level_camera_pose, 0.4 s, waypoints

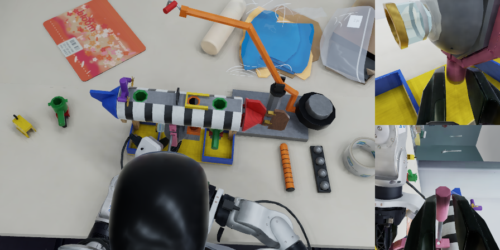R -40 741 288, -93 0 37, 1 -100 0, 14. L -29 844 445, 64 10 77, 77 2 -64, 18. Camera 893, 0 87 50, 100 0 0
R490685322407500537501400500014 L493711361564510577577502436018

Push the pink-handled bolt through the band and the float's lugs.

R490685322407500537501400500007 L493710361563510577577501436005
